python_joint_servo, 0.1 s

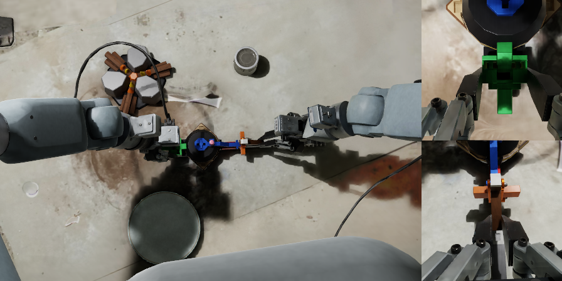R joints -5 48 -99 70 47 21 -18, 336 -136 49, 5 67 -74, 100 -9 -2, 11. L joints -6 -64 109 -74 -50 1 15, 355 75 33, -3 -43 -90, -100 9 0, 42. Camera 117 19 1204, 20 -3 -98, -14 -99 0
right.servo_j([-0.090, 0.836, -1.725, 1.228, 0.826, 0.360, -0.317])
right.gripper.move(0.011)
left.servo_j([-0.102, -1.111, 1.898, -1.292, -0.878, 0.021, 0.253])
left.gripper.move(0.042)

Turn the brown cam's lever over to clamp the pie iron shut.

right.servo_j([-0.075, 0.832, -1.722, 1.262, 0.825, 0.343, -0.308])
right.gripper.move(0.005)
left.gripper.move(0.000)
